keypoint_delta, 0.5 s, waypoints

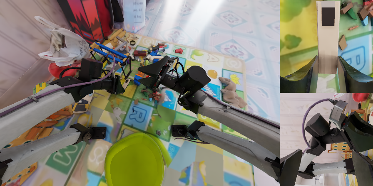R 14 296 193, -87 -1 49, -1 100 1, 86. L -104 452 188, 60 71 37, 79 -42 -45, 30. Camera 571, 2 94 34, 100 -2 0

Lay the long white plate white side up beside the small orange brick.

R502507502496505501502514495 L545550477401557521446515498
